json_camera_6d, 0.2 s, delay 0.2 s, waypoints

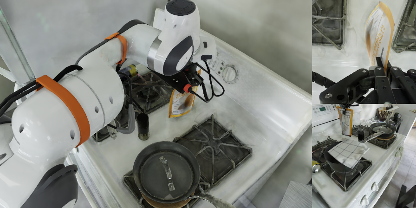R 109 -71 853, 15 45 88, -69 -59 42, 6. Camera 791, 0 -67 -74
{"arm": {"position": [0.109, -0.071, 0.853], "rotation": [-0.704, 0.676, -0.219, -0.694, -0.587, 0.417], "gripper": 0.006}}

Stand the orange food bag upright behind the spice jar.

{"arm": {"position": [0.110, -0.057, 0.870], "rotation": [-0.683, 0.693, -0.232, -0.719, -0.582, 0.380], "gripper": 0.000}}
